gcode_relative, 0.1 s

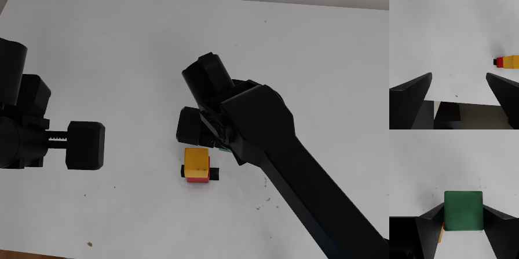R 399 -76 124, 37 -10 -93, -19 -98 3, 44. L 330 207 224, 37 -1 -93, -1 -100 0, 86. Camera 152 -9 660, 44 1 -90, 3 -100 0

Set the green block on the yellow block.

T1 G91 G1 X-8.0 Y5.7 Z8.6 A0.0 B0.1 C3.2 S0.0
